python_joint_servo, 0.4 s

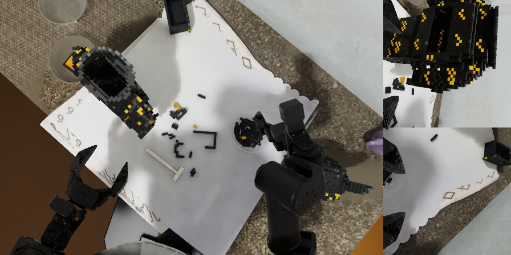R joints -20 -16 19 -120 38 83 64, 520 -169 162, 54 31 -78, 58 -81 8, 60. L joints 73 8 7 -148 9 -3 -6, 262 218 211, 94 -17 -28, -17 -98 2, 92. Camera 292 0 1112, 11 4 -99, 31 -95 0
right.servo_j([-0.357, -0.285, 0.339, -2.086, 0.668, 1.452, 1.114])
right.gripper.move(0.060)
left.servo_j([1.280, 0.132, 0.119, -2.587, 0.149, -0.047, -0.112])
left.gripper.move(0.092)

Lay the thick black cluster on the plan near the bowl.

right.servo_j([-0.439, -0.285, 0.550, -2.055, 0.688, 1.536, 1.145])
